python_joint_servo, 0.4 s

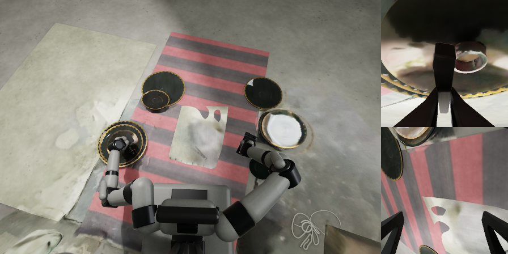R joints -91 46 -122 -92 -122 -28 -17, 426 -329 243, 56 -26 -79, -71 34 -62, 87. L joints 0 44 3 -91 -95 -43 -47, 468 439 95, 34 29 -89, -63 78 1, 13. Camera -25 -8 1389, 43 1 -90, 3 -100 0
right.servo_j([-1.593, 0.795, -2.134, -1.608, -2.128, -0.497, -0.294])
right.gripper.move(0.087)
left.servo_j([-0.005, 0.775, 0.060, -1.591, -1.666, -0.746, -0.822])
left.gripper.move(0.013)

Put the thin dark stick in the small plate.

right.gripper.move(0.088)
left.servo_j([-0.048, 0.721, 0.008, -1.477, -1.761, -0.700, -0.739])
left.gripper.move(0.000)
